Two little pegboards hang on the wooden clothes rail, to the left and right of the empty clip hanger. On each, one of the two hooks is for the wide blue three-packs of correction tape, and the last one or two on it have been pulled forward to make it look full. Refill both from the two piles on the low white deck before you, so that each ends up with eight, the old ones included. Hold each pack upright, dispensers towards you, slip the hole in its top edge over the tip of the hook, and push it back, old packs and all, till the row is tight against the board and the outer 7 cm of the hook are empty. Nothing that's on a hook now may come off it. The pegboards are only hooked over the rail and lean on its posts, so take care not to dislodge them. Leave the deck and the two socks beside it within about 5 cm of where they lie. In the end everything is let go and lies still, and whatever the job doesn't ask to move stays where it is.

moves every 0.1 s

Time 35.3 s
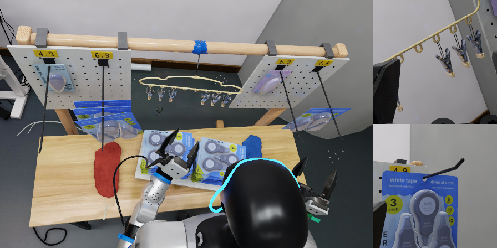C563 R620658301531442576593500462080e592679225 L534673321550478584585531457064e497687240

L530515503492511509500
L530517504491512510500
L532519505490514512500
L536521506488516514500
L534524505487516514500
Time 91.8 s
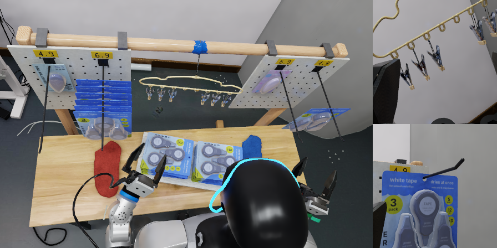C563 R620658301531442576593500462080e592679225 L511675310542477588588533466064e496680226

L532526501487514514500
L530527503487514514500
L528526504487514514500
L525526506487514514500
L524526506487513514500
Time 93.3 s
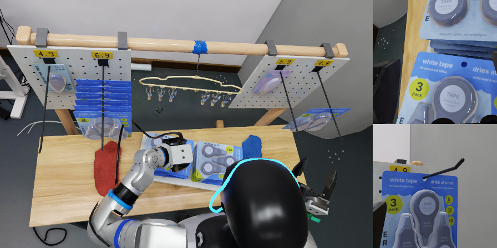C563 R620658301531442576593500462080e592679225 L538702319573560534518531407064e484680264

L499516501484511515500
L498515502485510515500
L495516503485510515500
L494515503486509513500
L495511502489506510500
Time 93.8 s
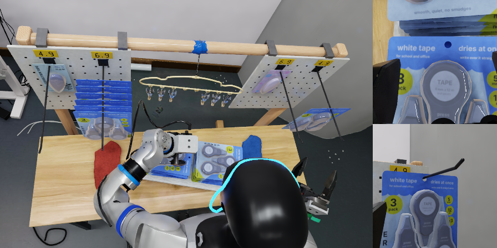C563 R620658301531442576593500462080e592679225 L537707320563577510499513401064e486675278

L497508503492505507500
L498506504493505505500
L498506506493505505500
L498504506494505504500
L498504505495504503500
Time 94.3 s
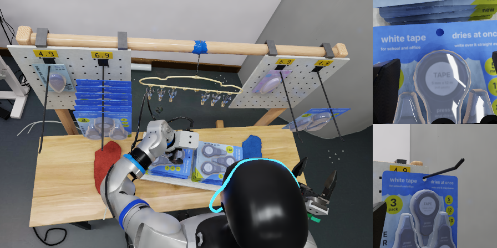C563 R620658301531442576593500462080e592679225 L536712320555583493489499401064e489672284

L499501504497503502500
L501498504e500493506
L501496504e498494504
L502495503
L502495503
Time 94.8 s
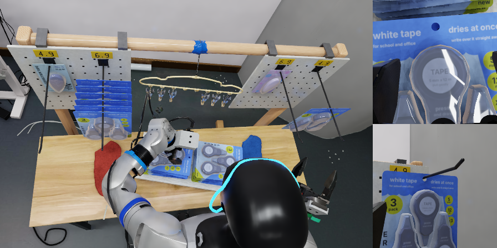C563 R620658301531442576593500462080e592679225 L536713320552585489487496401064e490671286

L501494504
L501495504
L501496504
L501498502
L500499501
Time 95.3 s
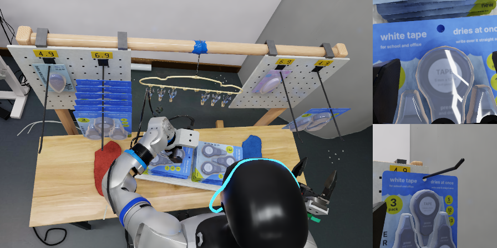C563 R620658301531442576593500462080e592679225 L536712321554584490487497401064e490670286

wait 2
L499506501
L499513501
L498518501
L500520498
L499516498
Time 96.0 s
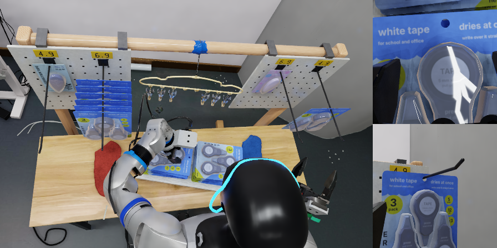C563 R620658301531442576593500462080e592679225 L536716322555583491488497401064e491671286

L499513498
L499508499500501501495
L500506498500501501495
L500505498
L500504497
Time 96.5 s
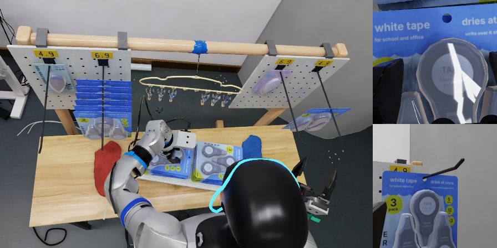C563 R620658301531442576593500462080e592679225 L536718322555583491488498401059e491672285

L500504497
L500503498
L500502499500500500469
L500501499500500500469
L500501499500500500481
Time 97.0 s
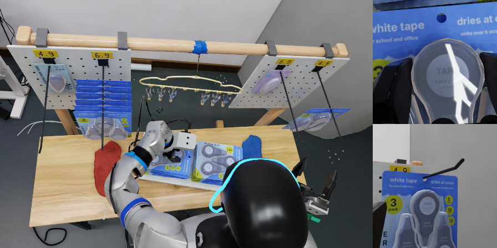C563 R620658301531442576593500462080e592679225 L536719322554583491487497401047e491672285

L500501499500500500482
L500501500500500500482
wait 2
L500497500
L500494500500500498490
L500485499499500493490
L500476501498500489490
L502479501498500490490
L503487501499500494490
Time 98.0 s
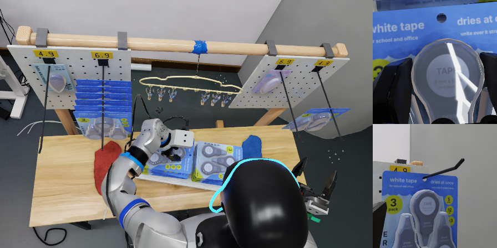C563 R620658301531442576593500462080e592679225 L535715322561579490488497401047e490672284

L502493501e496495502
L501495501e497495502
L501496500
L502496500
L501496501
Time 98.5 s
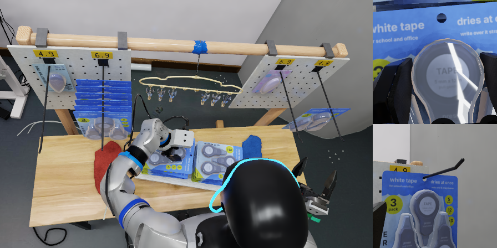C563 R620658301531442576593500462080e592679225 L536714321562578490487497401047e489671285

L500497502
L500498501
hold
hold
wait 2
L504491499503497499490
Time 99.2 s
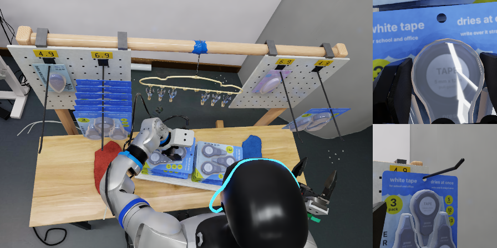C563 R620658301531442576593500462080e592679225 L536713321562578490488498401047e488671284

L508482498507494497490
L512472495510490493490
L514467494513487489490
L511467494514486486490
L508470495514486485490
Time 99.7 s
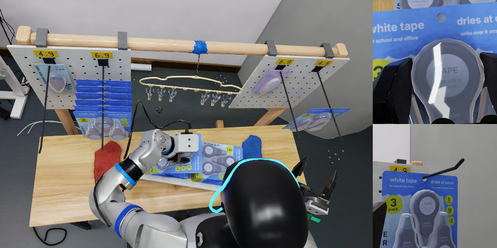C563 R620658301531442576593500462080e592679225 L540703319571569513505513401047e483673276

L502474496513486485490
L498475497513486484490
L491478497513486484490
L489477498514486483490
L485479496514486484490
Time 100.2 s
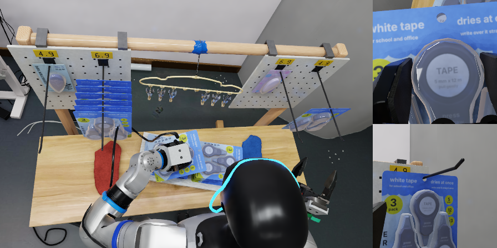C563 R620658301531442576593500462080e592679225 L537695316578548540531525408047e480677259

L483478496514486484490
L481479493514485484490
L479478492514485484490
L476479490514485485490
L474479488515485486490
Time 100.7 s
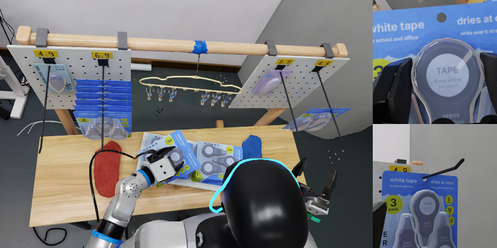C563 R620658301531442576593500462080e592679225 L528688312574522564557530424047e483678238

L472480485514484487490
L470482484513484487490
L470482482513484487490
L470482481512484487490
L470482480512484487490
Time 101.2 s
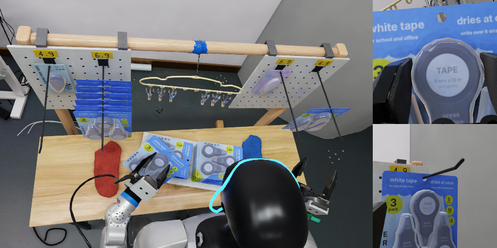C563 R620658301531442576593500462080e592679225 L515680305557494582579530447047e492675223

L470483480511484486490
L469482479511484486490
L469483478511484487490
L468482478511484487490
L467482478511484487490
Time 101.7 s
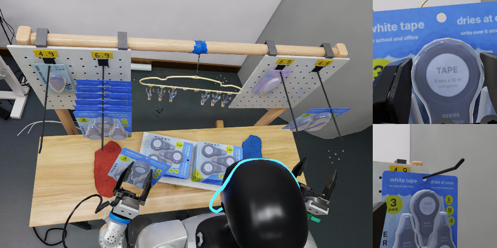C563 R620658301531442576593500462080e592679225 L503673298534471589593522471047e500674216

L465480479511484487490
L463479480511484487490
L465479483510485488490
L468480486509486489490
L474482491507489491490
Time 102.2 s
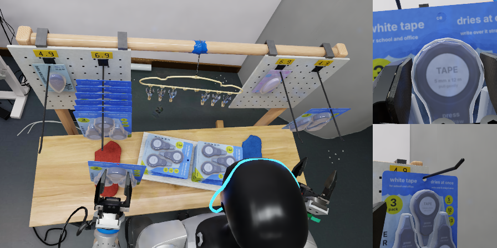C563 R620658301531442576593500462080e592679225 L487662291506450586600507497047e503673215

L479484494506491493490
L486489499503493495490
L490493503502495496490
L495497505500497498490
L498501506
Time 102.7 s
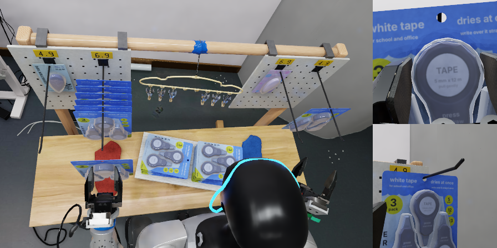C563 R620658301531442576593500462080e592679225 L481657292495443582600499506047e503675216

L501503504497500501490
L503503503497501501490
L503504502497501501490
L503503501497500501490
L503503500497500502490
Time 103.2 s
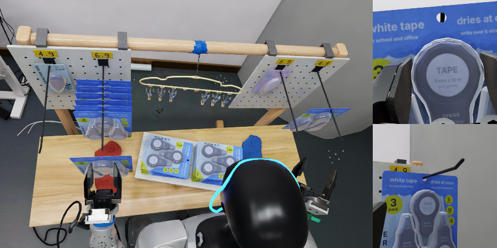C563 R620658301531442576593500462080e592679225 L481657294494443582600498506047e502676217

L503503499497500502490
L502503498
L502503498
L503503498
L503502499
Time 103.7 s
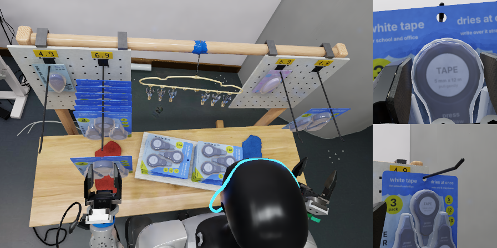C563 R620658301531442576593500462080e592679225 L481658294494444583600499507047e502675217

L502501499
hold
hold
hold
hold
L500497500
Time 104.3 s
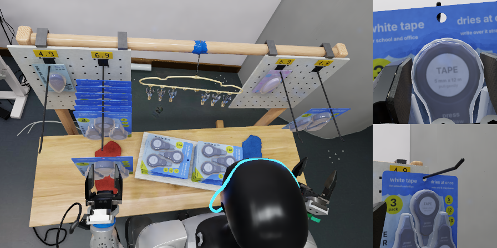C563 R620658301531442576593500462080e592679225 L481658293495445583600500506047e502675217

L499494501
L499491502
L499490503
L499493502
L499495502
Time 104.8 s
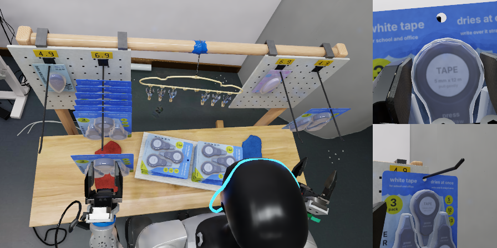C563 R620658301531442576593500462080e592679225 L481655294495445583600500506047e501674216

L498498503
L499499504
L499500505
L499500505
L499500505
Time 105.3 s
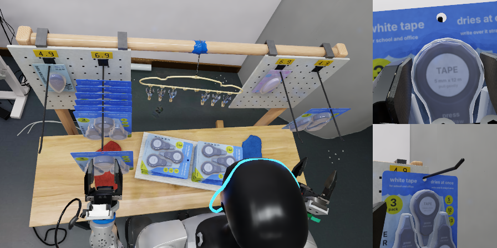C563 R620658301531442576593500462080e592679225 L481654295495445583600499506047e501674217

L499500505
L499501506
L499502507
L499503507
L498504506
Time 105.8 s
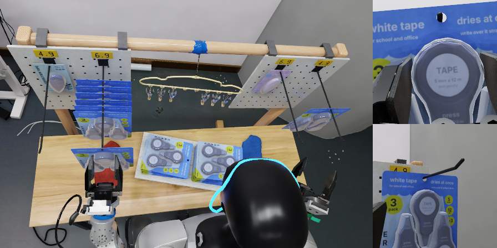C563 R620658301531442576593500462080e592679225 L481655298495444583600499506047e500676218

L499503504
L499502502
hold
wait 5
L499501504
L499503508
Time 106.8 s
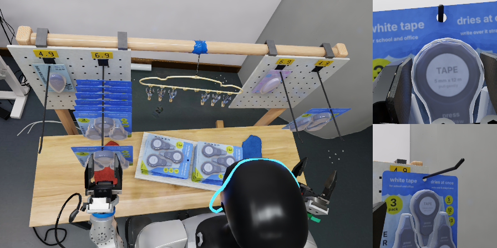C563 R620658301531442576593500462080e592679225 L481655299495445583600500506047e499677220

L499502516
L498502521501500500490
L498501530
L497502535501500500490
L497503538
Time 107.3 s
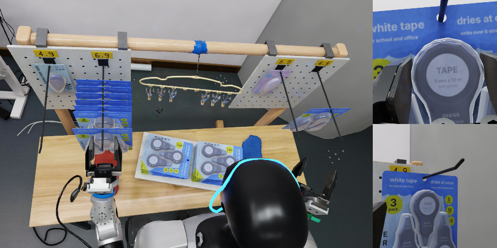C563 R620658301531442576593500462080e592679225 L480655309495443582600500506047e496682229

L497504538500500500490
L498504528
L499504518
L500503508499500500518
L501501504500500500518
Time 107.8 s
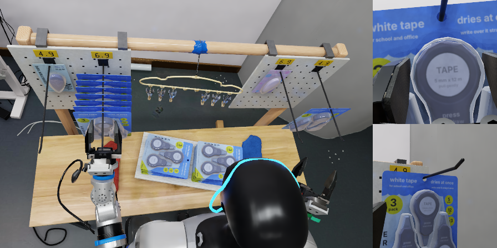C563 R620658301531442576593500462080e592679225 L478656320495443582600500506050e493686239

L502501502500500499514
L502500502
L502499501
L502499501
L502499501
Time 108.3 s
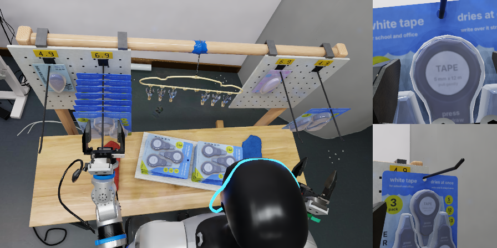C563 R620658301531442576593500462080e592679225 L478656320494443582600500507064e494686239

L502501494
L502502487
L516506487499503503500
L530506491499506506500
L534507495498506507500
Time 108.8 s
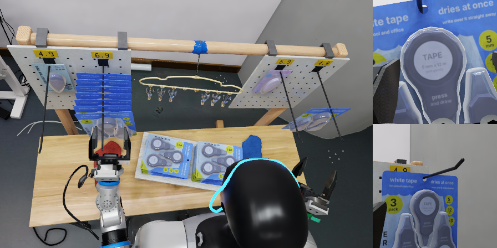C563 R620658301531442576593500462080e592679225 L484659317498445584600502504064e496686235

L538508497497507508500
L540509497497508508500
L544511497496509508500
L534509498496507506500
L533510498495507506500
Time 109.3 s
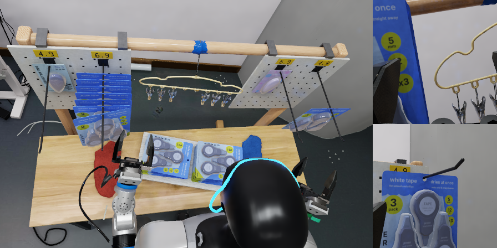C563 R620658301531442576593500462080e592679225 L500663316513450586599513492064e500686233

L536512499495508507500
L542514498494509508500
L532511498495507507500
L532513499494508508500
L534516499493509509500
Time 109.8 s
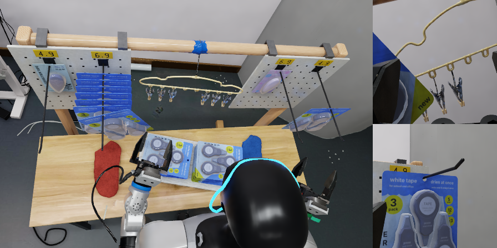C563 R620658301531442576593500462080e592679225 L514668317528460587595523480064e501686232

L535516499492509509500
L536519499491511511500
L536524500489512514500
L526518500492509510500
L521518500492509510500
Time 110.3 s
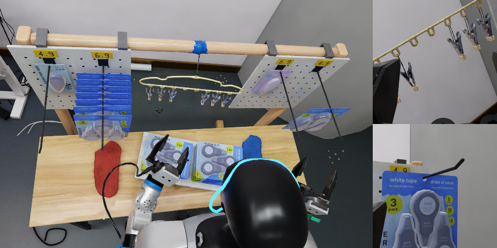C563 R620658301531442576593500462080e592679225 L526676318545477586587534464064e501686232

L521522500491511512500
L521526501488514515500
L518527501487514515500
L514527501487514515500
L511527500487514514500
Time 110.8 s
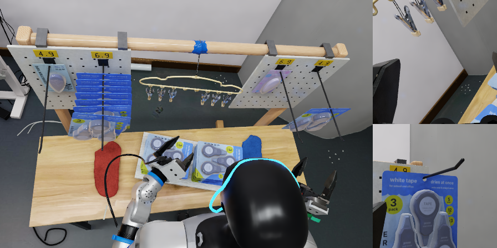C563 R620658301531442576593500462080e592679225 L534687319564504577568544441064e494686239

L508525500486514514500
L507525500485513514500
L506524500485513514500
L505523499485513514500
L504523498485513514500
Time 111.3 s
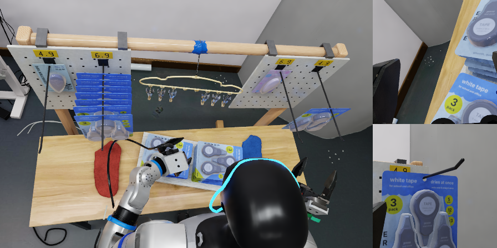C563 R620658301531442576593500462080e592679225 L536696320573534559543544421064e488685250

L503523497485512515500
L502522496484512515500
L500522496484511516500
L498522497484511516500
L497522497485511516500
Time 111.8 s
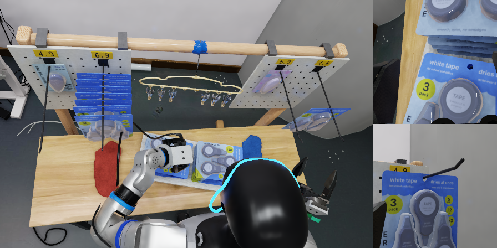C563 R620658301531442576593500462080e592679225 L538704319572561534517531407064e485681263

L496522498485511516500
L495521499485511516500
L495520501485510515500
L494517502486509512500
L495514502488507509500
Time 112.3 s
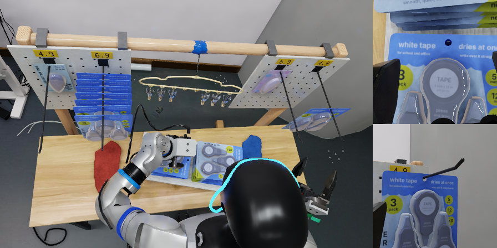C563 R620658301531442576593500462080e592679225 L537711319562578510498514401064e487677275

L497511502491507506500
L499508503492507505500
L499507505493507504500
L499504504495504503500
L499503504496503502500
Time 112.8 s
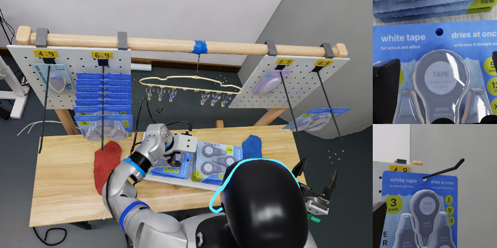C563 R620658301531442576593500462080e592679225 L536716319555583493487500401064e490674282

L500502505496503502500e503490512
L501500505498503501500e502491510
L501499502
L501498502
L500496504
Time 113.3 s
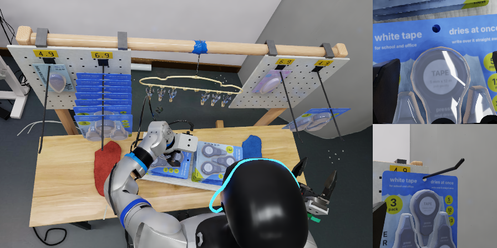C563 R620658301531442576593500462080e592679225 L536717319552585488483497402064e491673285

L500496504
L500496504
L501496504
L500496504
L500498503
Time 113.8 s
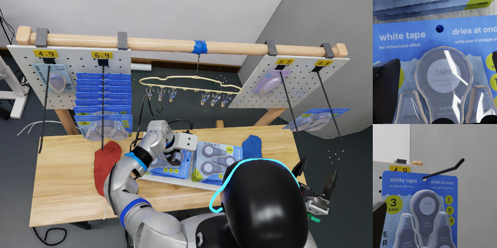C563 R620658301531442576593500462080e592679225 L536717320553584489484497401064e491672285

hold
hold
hold
hold
L500506500
L500513501
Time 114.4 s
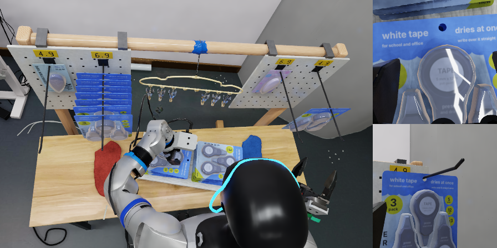C563 R620658301531442576593500462080e592679225 L535717321554584490484498401064e491672285

L500517500
L499520498
L498517497
L499513498
L499508498500501501494
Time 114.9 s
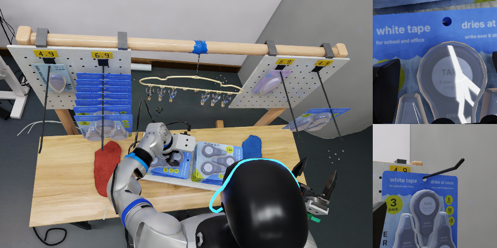C563 R620658301531442576593500462080e592679225 L536722321555583490484498401063e493674285

L499506497499501501494
L499504497
L499504497
L500503497
L499503497
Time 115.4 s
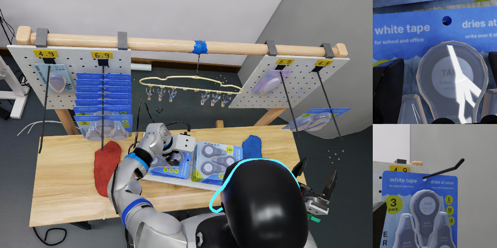C563 R620658301531442576593500462080e592679225 L536723321555583489484498401059e493674285

L499503498500500501470
L499502499500500501470
L500501499500500500482
L500501499500500500482
L500501500500500500482
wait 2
L500498500
L500495500500500498490
L500486500498500493490
